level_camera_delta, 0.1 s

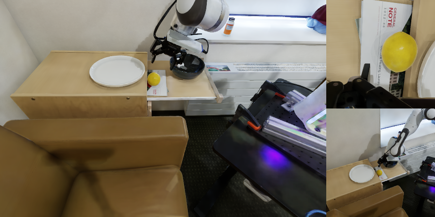R 11 379 622, -39 92 -3, -92 -39 -7, 84. Camera 492, 4 73 69, 100 -5 0

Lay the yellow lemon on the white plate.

R500502502500501500499
